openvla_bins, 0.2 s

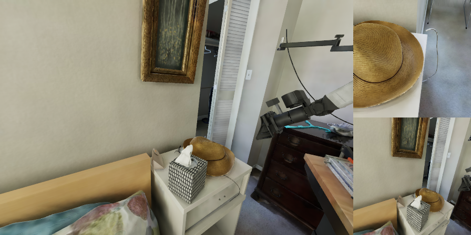R 410 89 682, -57 36 74, 73 -19 66, 74. Camera 482, 5 -94 -33

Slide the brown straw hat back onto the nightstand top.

done
